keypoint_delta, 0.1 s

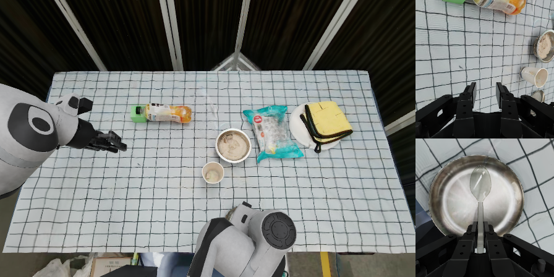R 156 817 -8, 4 100 -2, 49 -1 87, 8. L -268 659 226, 47 88 1, 88 -47 1, 30. Camera 851, 1 93 36, 100 -1 0

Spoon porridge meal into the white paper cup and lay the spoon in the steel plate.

R500500500492500484509500516 L500500500496502500504498500
